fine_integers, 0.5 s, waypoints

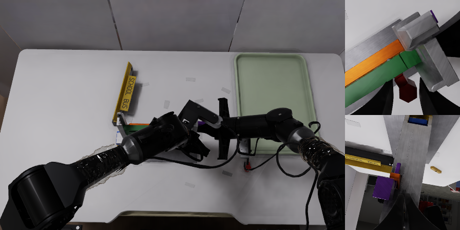R 299 -79 149, 13 78 -61, -98 2 -19, 0. L 272 -33 157, 23 -17 -96, -52 -85 2, 26. Camera 32 2 929, 37 0 -93, 2 -100 1
29920,-7933,14938,-16827,15663,6281,0,27236,-3295,15719,29025,-8154,4101,2578

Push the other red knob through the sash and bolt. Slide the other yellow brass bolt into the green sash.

27990,-13227,14083,-19036,14434,5179,0,25256,-2449,21009,28798,-7681,4356,2524
